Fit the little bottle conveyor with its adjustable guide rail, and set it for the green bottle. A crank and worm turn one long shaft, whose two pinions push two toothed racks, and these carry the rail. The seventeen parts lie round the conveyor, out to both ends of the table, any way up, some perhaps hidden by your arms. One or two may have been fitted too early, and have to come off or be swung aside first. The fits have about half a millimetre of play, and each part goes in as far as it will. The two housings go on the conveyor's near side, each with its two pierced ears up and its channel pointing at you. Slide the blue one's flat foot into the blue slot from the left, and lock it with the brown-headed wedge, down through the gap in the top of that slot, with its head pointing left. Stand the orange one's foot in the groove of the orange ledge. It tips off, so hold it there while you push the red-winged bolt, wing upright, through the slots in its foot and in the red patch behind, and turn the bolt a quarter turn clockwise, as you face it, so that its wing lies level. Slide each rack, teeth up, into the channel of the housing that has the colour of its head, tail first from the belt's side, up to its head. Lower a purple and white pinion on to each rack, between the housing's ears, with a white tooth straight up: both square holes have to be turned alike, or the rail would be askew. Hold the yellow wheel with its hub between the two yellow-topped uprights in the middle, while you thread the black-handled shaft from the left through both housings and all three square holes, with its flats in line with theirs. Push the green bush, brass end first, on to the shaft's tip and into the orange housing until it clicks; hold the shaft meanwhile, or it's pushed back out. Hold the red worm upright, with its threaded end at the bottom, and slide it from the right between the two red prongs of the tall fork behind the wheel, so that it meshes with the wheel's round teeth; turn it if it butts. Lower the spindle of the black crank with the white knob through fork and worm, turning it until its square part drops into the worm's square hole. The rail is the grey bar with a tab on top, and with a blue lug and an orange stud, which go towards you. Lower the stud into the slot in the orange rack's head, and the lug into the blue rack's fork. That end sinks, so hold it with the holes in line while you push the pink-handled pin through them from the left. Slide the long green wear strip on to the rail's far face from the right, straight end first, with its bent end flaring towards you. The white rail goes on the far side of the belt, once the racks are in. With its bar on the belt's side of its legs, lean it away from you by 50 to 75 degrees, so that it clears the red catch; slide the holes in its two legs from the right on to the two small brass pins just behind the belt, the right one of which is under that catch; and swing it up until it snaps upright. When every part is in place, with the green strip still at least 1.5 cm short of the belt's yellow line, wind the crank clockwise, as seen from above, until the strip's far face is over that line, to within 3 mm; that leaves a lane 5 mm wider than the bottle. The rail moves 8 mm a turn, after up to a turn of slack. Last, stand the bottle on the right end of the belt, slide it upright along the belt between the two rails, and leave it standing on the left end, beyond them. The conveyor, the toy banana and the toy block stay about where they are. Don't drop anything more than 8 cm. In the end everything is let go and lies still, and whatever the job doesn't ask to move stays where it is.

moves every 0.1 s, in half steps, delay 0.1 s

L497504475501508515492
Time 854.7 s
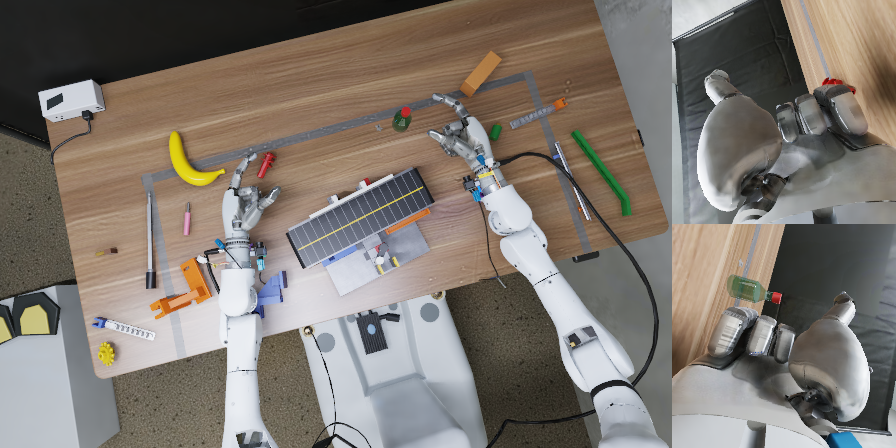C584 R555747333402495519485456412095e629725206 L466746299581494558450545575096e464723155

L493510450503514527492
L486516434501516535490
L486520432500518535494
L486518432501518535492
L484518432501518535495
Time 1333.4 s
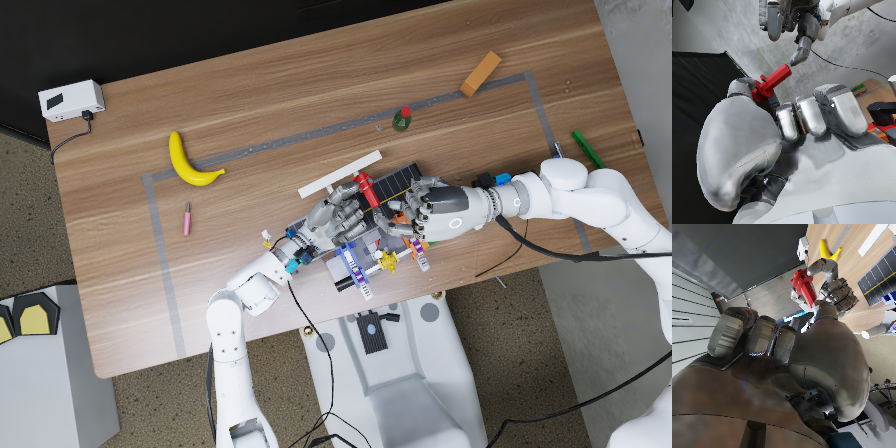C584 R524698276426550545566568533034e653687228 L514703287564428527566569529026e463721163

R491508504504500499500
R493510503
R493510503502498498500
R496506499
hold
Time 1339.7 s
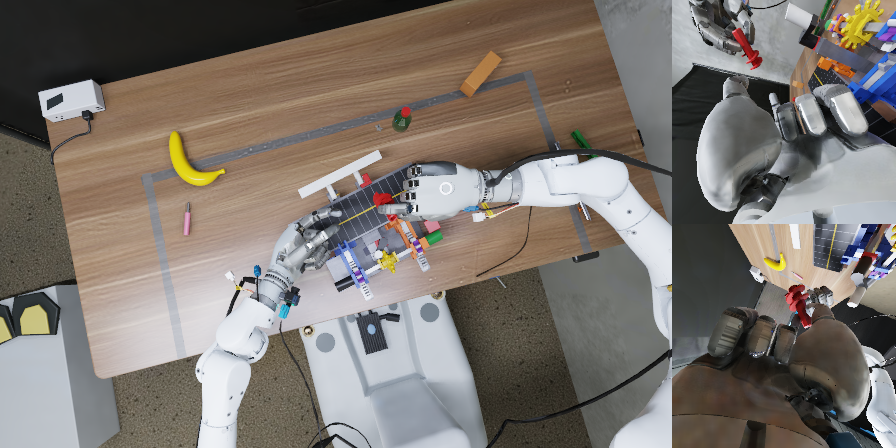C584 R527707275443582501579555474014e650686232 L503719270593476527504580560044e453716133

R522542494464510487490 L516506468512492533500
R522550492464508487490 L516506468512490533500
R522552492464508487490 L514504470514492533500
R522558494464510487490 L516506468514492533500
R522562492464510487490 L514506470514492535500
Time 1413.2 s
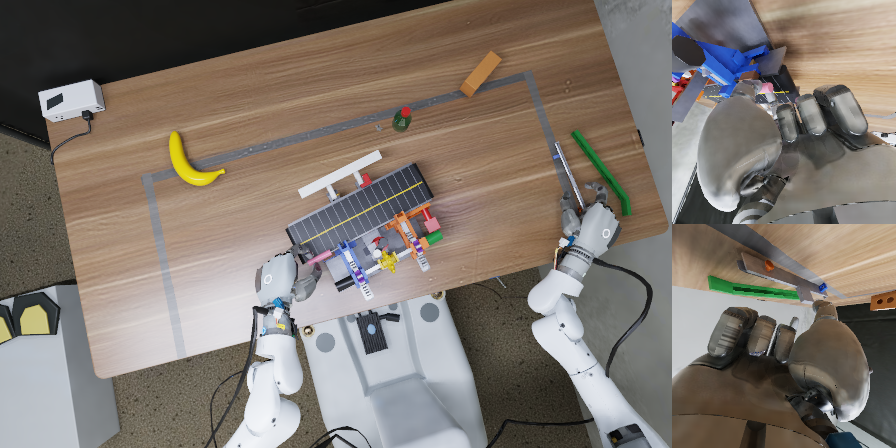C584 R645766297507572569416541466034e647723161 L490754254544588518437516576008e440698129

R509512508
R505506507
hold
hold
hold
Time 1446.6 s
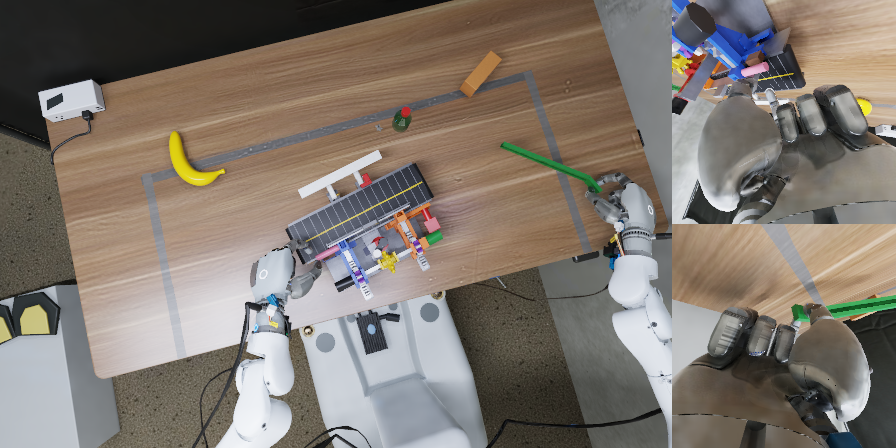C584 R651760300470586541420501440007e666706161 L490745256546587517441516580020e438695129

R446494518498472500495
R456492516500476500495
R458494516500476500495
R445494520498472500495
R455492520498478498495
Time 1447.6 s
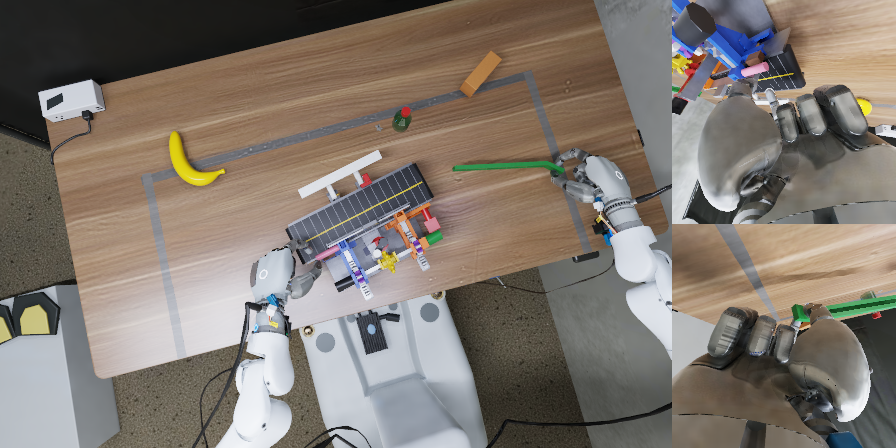C584 R625755309455586523454500411007e671698175 L490745256546587517441516580020e438695129

R455488522500478500495
R455486524502476500495
R442490526500470500495
R455488524500478500495
R461486523502482500495
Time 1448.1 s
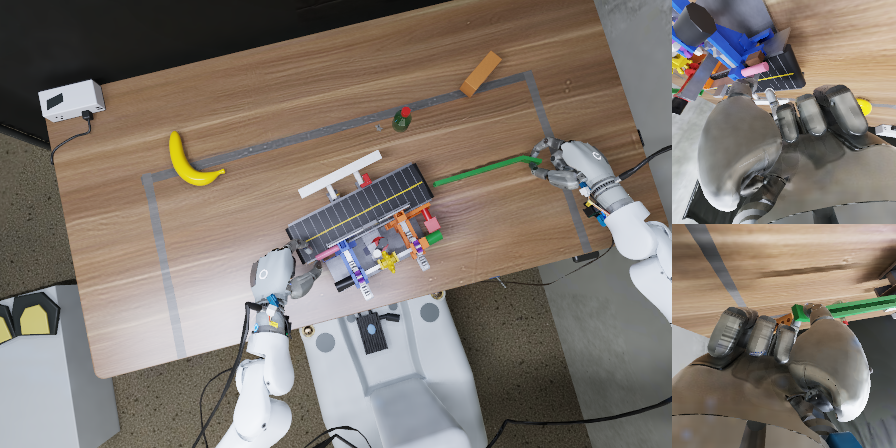C584 R611753314450586511478499402007e670696187 L490745256546587517441516580020e438695129

R458492516500482500495
R460494517500482500495
R466492516502486500495
R483494513502492500495
R487502504
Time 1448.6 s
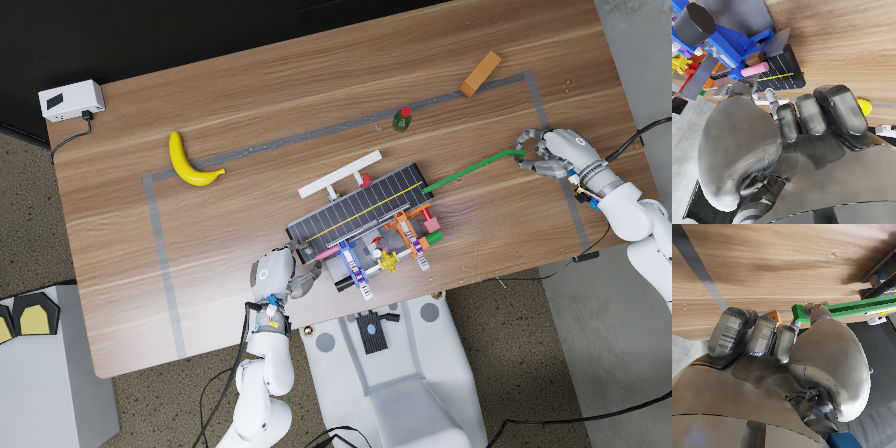C584 R603752317449586504491500400007e668696195 L490745256546587517441516580020e438695129

R488508500
R485510495
R483508495500498500495
R485506495
R484508497
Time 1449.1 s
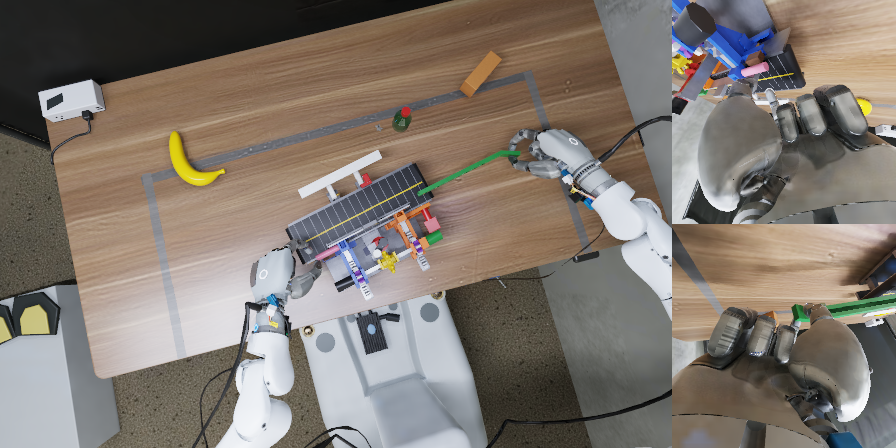C584 R600753316450586504492499400007e667697196 L490745256546587517441516580020e438695129

R484506497500498502495
R490504498
hold
hold
hold
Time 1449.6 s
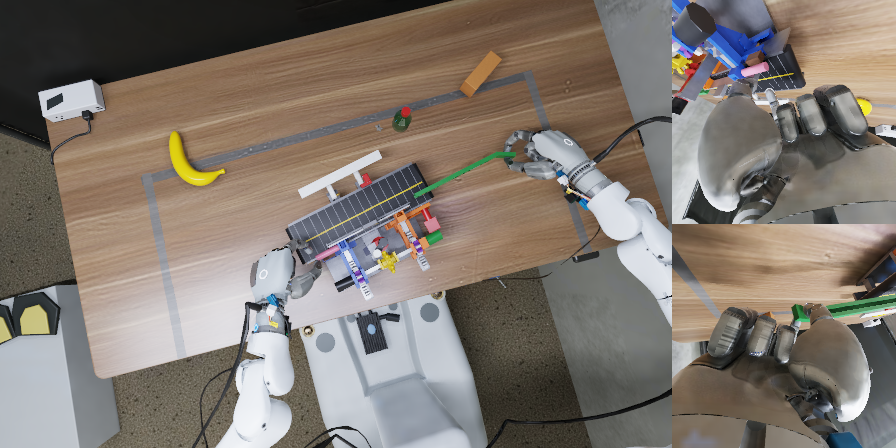C584 R598754316449586503493499400007e667698196 L490745256546587517441516580020e438695129

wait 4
R497502495
R494506491
R490506488
R490502490
R487500491
R491498496
R496498499
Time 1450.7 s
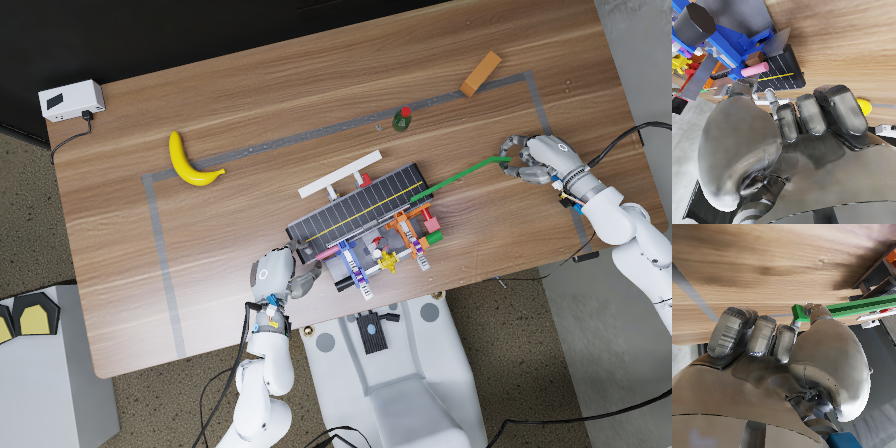C584 R596756313449586503493499400007e667698195 L490745256546587517441516580020e438695129

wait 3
R498498500
R496498497500500502495
R496498497
hold
hold
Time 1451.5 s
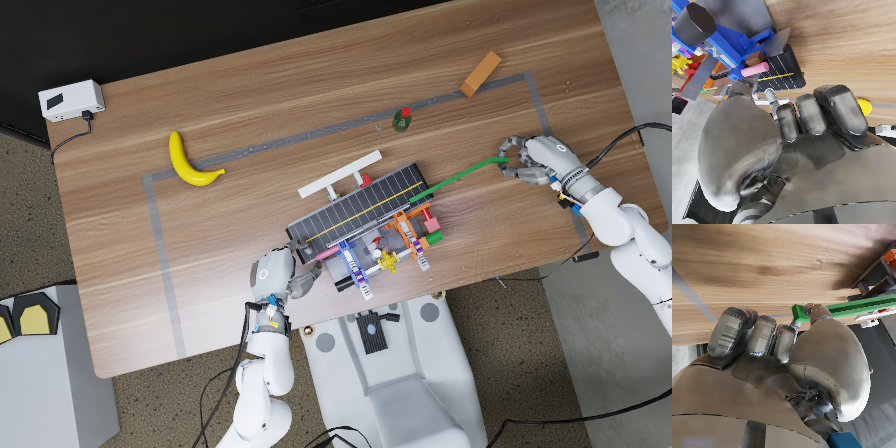C584 R595755313448586503493499400007e667698195 L490745256546587517441516580020e438695129

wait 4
R498498498
hold
R496500497
R496500497
R494500497
R494500497
R494500497
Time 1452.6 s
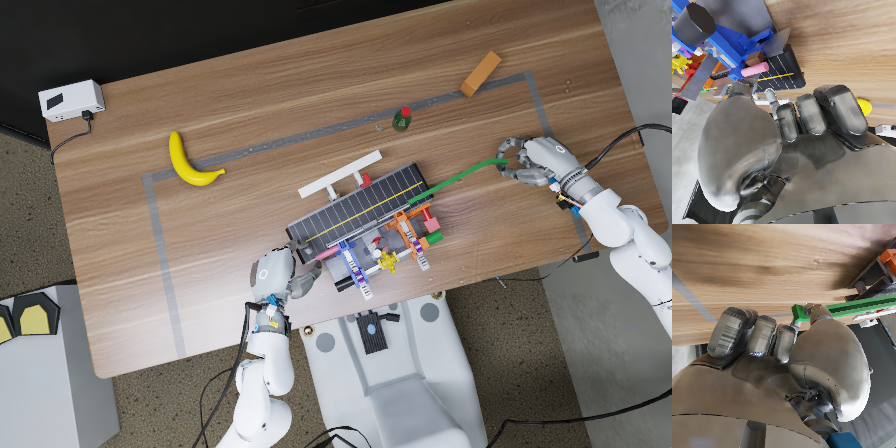C584 R594755312448585502493498400007e667698194 L490745256546587517441516580020e438695129

R493500497
R494500497
R494500497
hold
hold
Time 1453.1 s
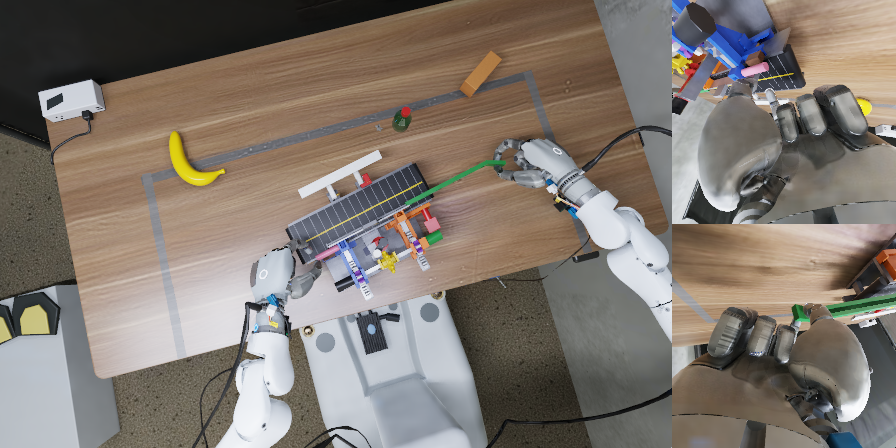C584 R593755311448585502493498400007e667699194 L490745256546587517441516580020e438695129

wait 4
R493500497
R485500493
R483500491
R489502494
R489502494
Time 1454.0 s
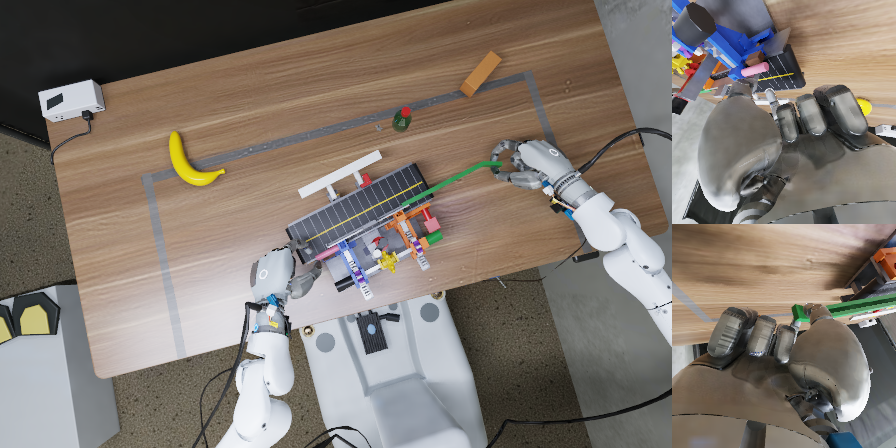C584 R591755310448586503493499400007e667699193 L490745256546587517441516580020e438695129

R487502493
R485502491
R487502491
R493502495
R496502497
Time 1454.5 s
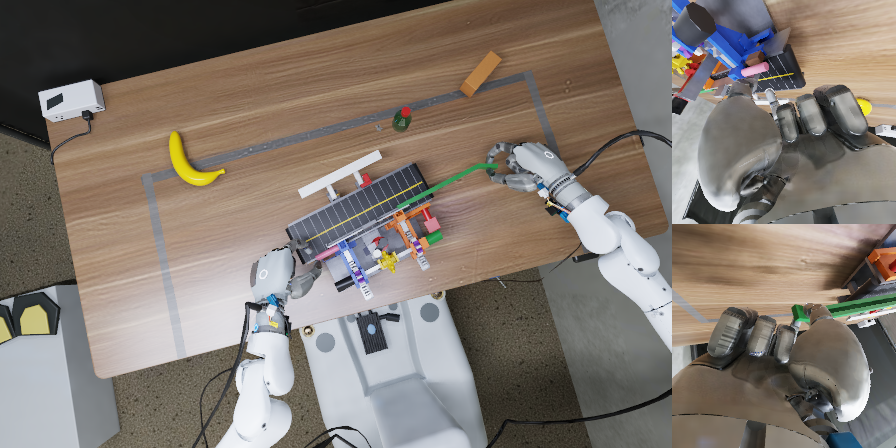C584 R588755309448586503493499400007e667699193 L490745256546587517441516580020e438695129

hold
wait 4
R489502494
R480500488
R476500487
R480500488
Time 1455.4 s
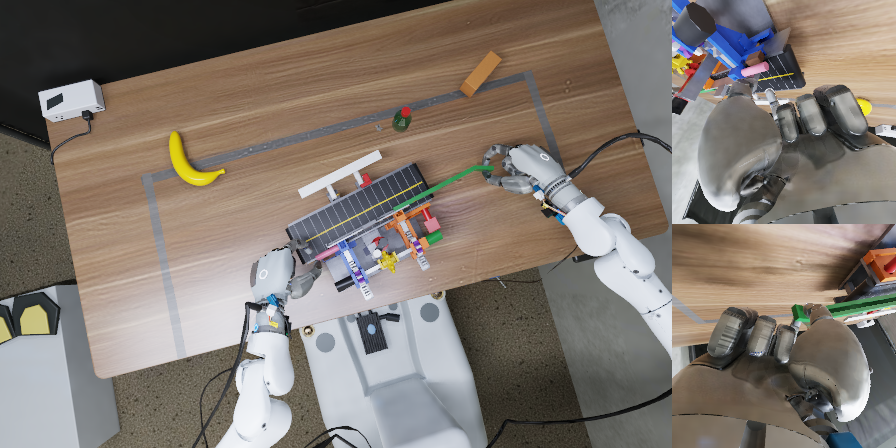C584 R586755308448586503493499400007e667700193 L490745256546587517441516580020e438695129

R483500491
R491500494
R493500497
R489500496
R485500493
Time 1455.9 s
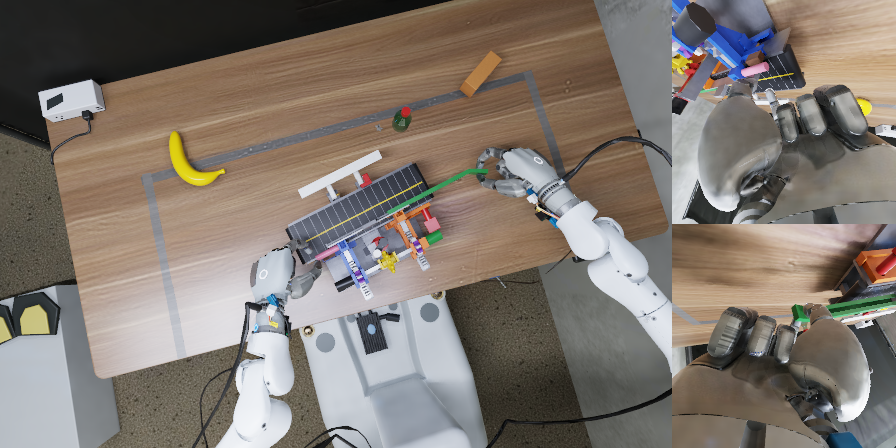C584 R582755306448586503493499400007e667700192 L490745256546587517441516580020e438695129

R487500493
R494500497
hold
hold
hold
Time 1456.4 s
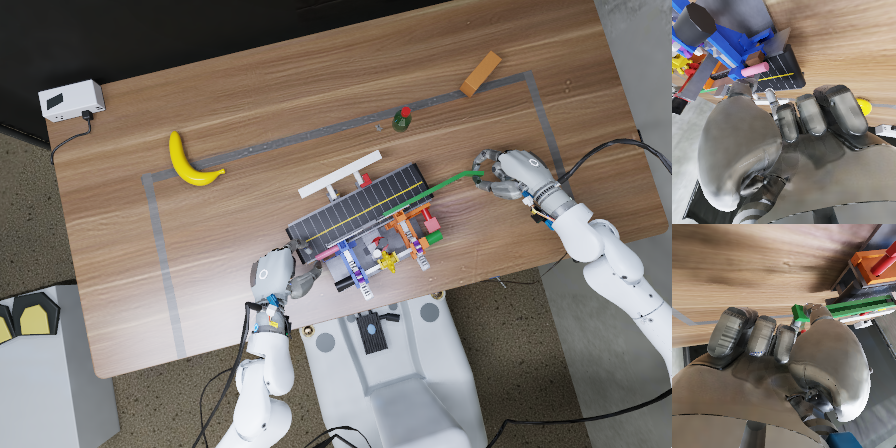C584 R581755305448586503493499400007e666701192 L490745256546587517441516580020e438695129

R489500494
R476500487
R470500484
R474500487
R480498490
R487498493
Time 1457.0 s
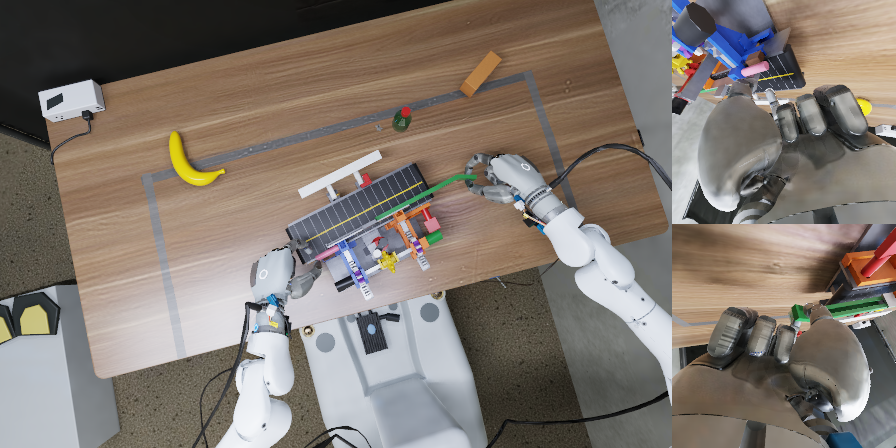C584 R575755302448586503492499400007e666702192 L490745256546587517441516580020e438695129

R489498494
R487500493
R485500493
R485500493
R489498494
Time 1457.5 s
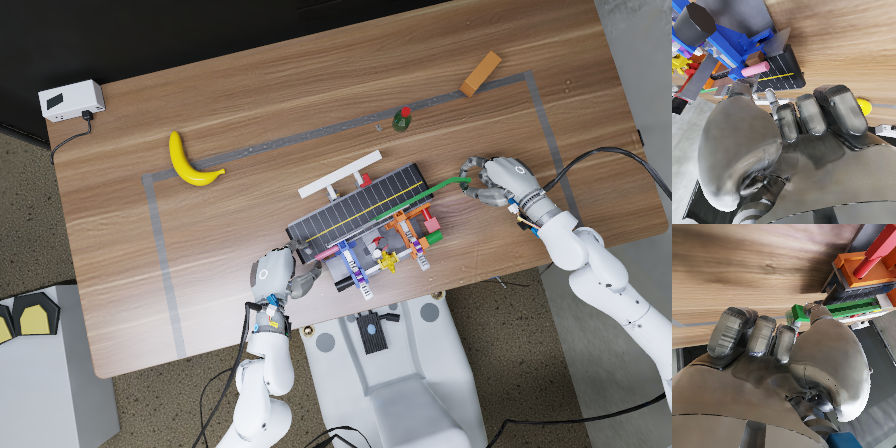C584 R573755301448586503493499400007e665703192 L490745256546587517441516580020e438695129

R493498497
hold
hold
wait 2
R489500494
R480500490
